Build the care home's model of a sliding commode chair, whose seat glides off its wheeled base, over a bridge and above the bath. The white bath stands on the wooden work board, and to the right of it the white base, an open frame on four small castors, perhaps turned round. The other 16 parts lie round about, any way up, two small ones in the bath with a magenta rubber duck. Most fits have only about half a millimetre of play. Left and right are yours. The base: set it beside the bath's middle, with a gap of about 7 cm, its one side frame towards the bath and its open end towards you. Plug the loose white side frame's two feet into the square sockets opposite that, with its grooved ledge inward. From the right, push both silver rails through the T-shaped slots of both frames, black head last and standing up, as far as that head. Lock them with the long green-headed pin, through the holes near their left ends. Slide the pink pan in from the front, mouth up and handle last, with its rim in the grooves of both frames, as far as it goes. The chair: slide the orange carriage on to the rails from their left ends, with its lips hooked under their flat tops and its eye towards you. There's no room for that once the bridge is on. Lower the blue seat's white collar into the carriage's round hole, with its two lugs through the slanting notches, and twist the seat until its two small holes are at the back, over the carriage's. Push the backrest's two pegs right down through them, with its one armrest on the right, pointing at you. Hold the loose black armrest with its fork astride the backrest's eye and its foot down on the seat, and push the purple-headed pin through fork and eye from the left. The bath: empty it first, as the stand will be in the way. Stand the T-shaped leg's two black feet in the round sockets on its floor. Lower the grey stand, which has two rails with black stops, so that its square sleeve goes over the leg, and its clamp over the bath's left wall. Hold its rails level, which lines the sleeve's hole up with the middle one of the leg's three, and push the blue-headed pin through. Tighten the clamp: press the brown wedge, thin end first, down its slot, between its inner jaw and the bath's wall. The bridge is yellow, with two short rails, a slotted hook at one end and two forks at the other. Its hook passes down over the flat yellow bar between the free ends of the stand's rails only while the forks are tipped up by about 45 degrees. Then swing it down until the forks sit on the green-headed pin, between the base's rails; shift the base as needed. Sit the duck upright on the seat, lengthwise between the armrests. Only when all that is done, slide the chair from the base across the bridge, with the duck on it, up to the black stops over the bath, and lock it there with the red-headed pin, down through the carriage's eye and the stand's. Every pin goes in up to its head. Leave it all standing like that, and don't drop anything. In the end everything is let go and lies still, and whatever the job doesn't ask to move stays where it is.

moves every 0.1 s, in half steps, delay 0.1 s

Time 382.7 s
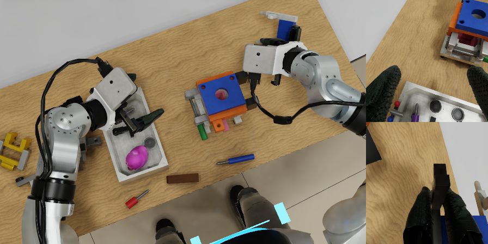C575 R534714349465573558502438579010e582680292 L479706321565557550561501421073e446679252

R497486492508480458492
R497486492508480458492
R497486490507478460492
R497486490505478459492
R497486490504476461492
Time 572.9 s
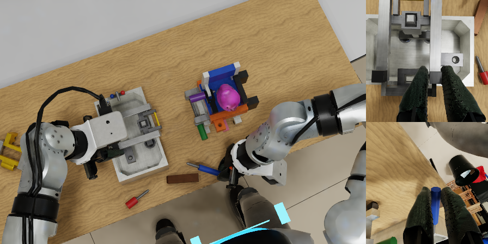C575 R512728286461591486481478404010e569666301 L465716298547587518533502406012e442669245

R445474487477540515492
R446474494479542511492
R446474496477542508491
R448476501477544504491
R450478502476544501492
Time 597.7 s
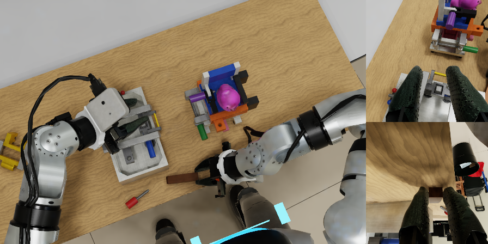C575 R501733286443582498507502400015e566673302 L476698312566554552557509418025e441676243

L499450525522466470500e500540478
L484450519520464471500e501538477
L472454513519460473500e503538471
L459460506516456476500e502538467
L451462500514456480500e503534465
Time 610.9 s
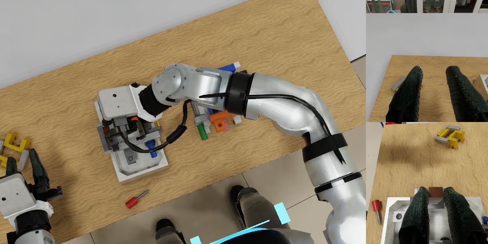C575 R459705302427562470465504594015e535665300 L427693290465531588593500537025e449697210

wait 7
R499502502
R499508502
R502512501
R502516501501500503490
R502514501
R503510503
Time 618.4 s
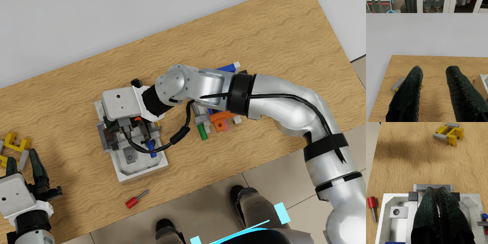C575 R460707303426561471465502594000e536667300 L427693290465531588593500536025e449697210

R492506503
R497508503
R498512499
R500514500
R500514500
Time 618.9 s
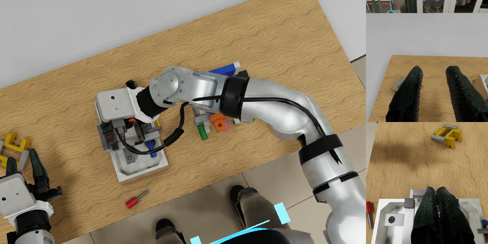C575 R458708303426561472466501594000e534668299 L427693290465531588593500536025e449697210

R500516500
R502518501
R503520499
R504524500
R505526498
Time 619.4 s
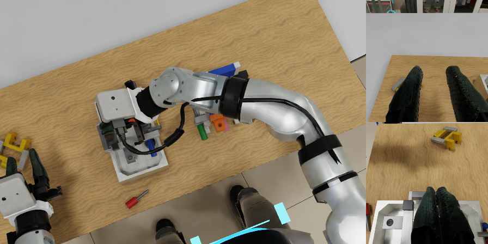C575 R457709303424559472465500594000e534669299 L427693290465531588593500536025e449697210

R507530498
R508528497498500493500
R510528497498500493500
R510516497498500493500
R510504497499502491500
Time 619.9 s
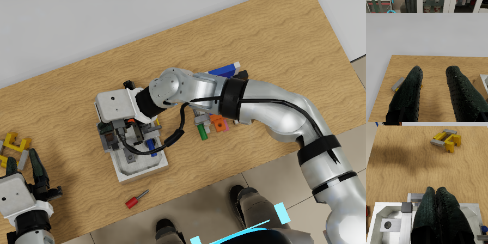C575 R456709303423558471464499593000e533669299 L427693290465531588593500536025e449697210

R510492497497502490500
R507482498498502493500
R503484497
R498488495
R498494495
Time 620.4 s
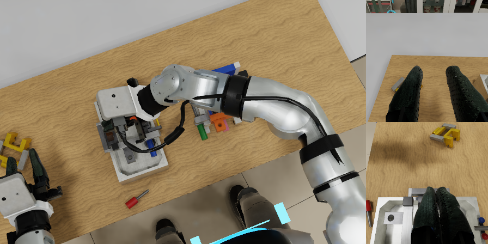C575 R458708303426562473466501594000e534667299 L427693290465531588593500536025e449697210

R497494497
R497494497
R497494497
R497496497
R497496497
R497496497
R497496497
R497496497
R497496497
R497496497
R497496497 L490506505497506501540
R498496495 L480512512495512502540
R498496495 L477516510492524505526
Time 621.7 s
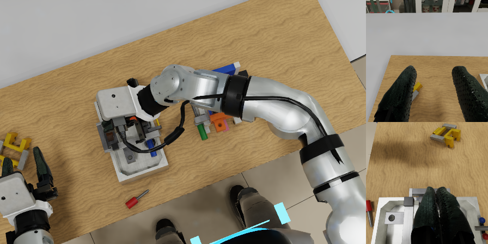C575 R458708303426562473466501594000e534667299 L426693290467532589594501534048e448696210

R497496497 L482514508490534509507
R498496499 L485512505490538513500
R498496499 L487512506492540516500
R497496497 L488514504493540519500
R497496497 L488512504494540521500
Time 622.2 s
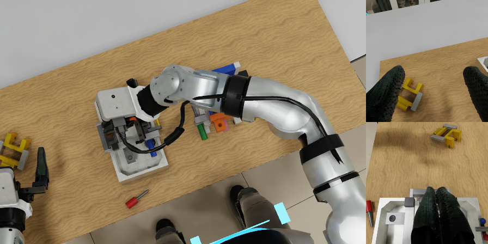C575 R458707303426561472466501594000e534667299 L424697292490537592599509507064e446689209

R497496497 L489516502494538526500
R499498497 L490514503495538528500
R499498497 L491516501495536530500
R497498497 L491516501494534532500
R499496497 L492520499493532534500
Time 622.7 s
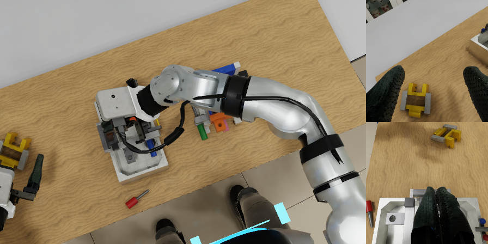C575 R458707303426561472466501594000e534667299 L423700293510541591593527477064e443686213

L492522499493530536500
L492520499492528538500
L493520497489528539500
L495520496489526539500
L495520496489524539500
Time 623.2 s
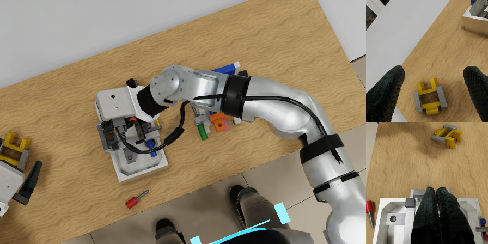C575 R458707303426561472466501594000e534667299 L422704293518551584575549455064e442685218

L497520497488522541500
L496516499488522541500
L496516499488520541500
L492512499488520541500
L493512497488518542500
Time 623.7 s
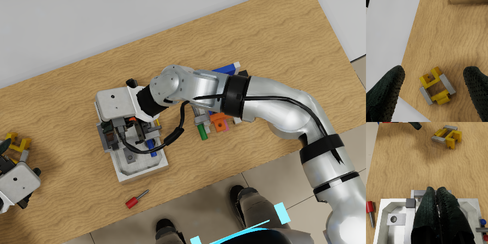C575 R458707303426561472465501594000e534667299 L422709293515563576549562439064e441684221

L494510500488518542500
L496510499486518542500
L497508501486518542500
L496508500484516541500
L497506501484516541500
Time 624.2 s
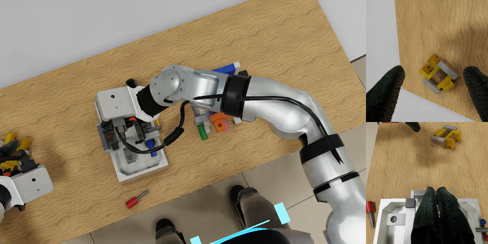C575 R458707303426561472466501594000e534667299 L421714292503575566519565426064e441682222

L497506501484516541500
L496506500483514543500
L496504500483514543500
L494504500483514543500
L494504500481514542500
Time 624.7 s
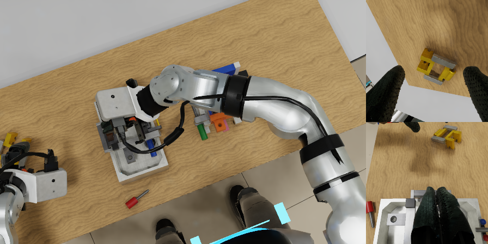C575 R458707303426561472466501594000e534667299 L421717291486582555490554417064e440681222

L493504502480512541500
L493506502480512540500
L496512500480512540500
L496516500487508527500
L496512505497504514500
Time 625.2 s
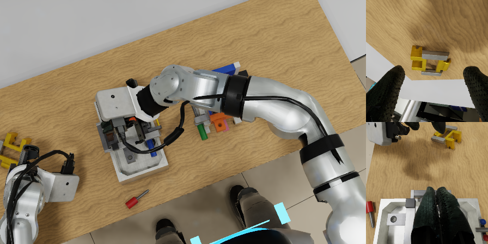C575 R458707303426561472466501594000e534667299 L420720290467584544468534412064e440681224

L496510505
L498510506
L498510506502500501500
L497510507
L496508505
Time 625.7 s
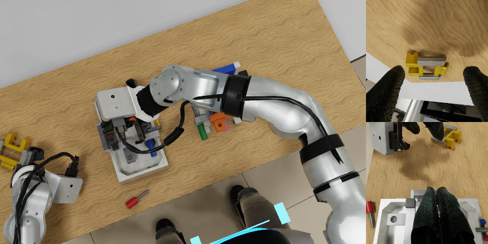C575 R458707303426561472466501594000e534667299 L420724290465583543465531412064e440683225

L498502506
L499498504
L498496506
L498494506
L498494506
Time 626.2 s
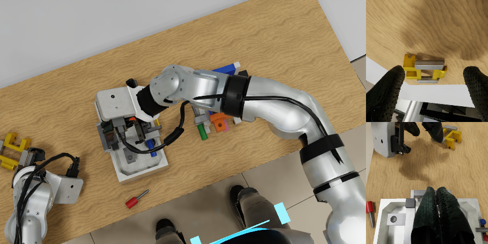C575 R458707303426561472466501594000e534667299 L420725290465583543465531411064e441683225

L498494506
L498494506
L498494506
L498494506
L498494506
L498494506
L499496504
L499496502
L499496502
L499496502
L501496503
L499496502
L499496502
L501496503
L501496503
L499496502
L492504510
L485510516
L484510513
L489514506
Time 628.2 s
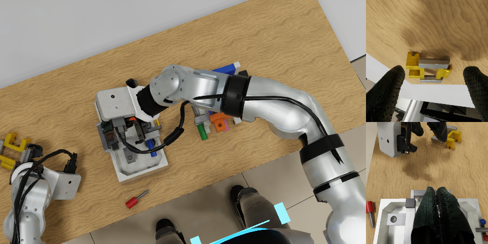C575 R458707303426561472466501594000e534667299 L418726292465583544466532412064e441684227

L493514508
L495514509
L495508507
L495506507
L497506507
